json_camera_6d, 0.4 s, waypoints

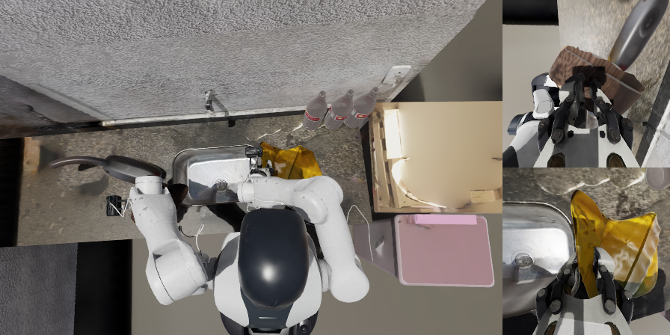R 62 -9 1313, 22 -41 88, 96 -6 -27, 28. L -405 135 1126, -40 23 89, -10 -97 20, 9. Camera 1357, -6 -19 -98
{"right": {"position": [0.062, -0.009, 1.313], "rotation": [-0.167, -0.910, -0.380, 0.961, -0.064, -0.270], "gripper": 0.028}, "left": {"position": [-0.405, 0.135, 1.126], "rotation": [-0.912, 0.005, -0.411, -0.097, -0.974, 0.203], "gripper": 0.009}}

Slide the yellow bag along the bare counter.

{"right": {"position": [0.060, 0.002, 1.319], "rotation": [-0.158, -0.922, -0.354, 0.964, -0.066, -0.258], "gripper": 0.000}, "left": {"position": [-0.405, 0.135, 1.126], "rotation": [-0.912, 0.004, -0.411, -0.096, -0.975, 0.202], "gripper": 0.000}}
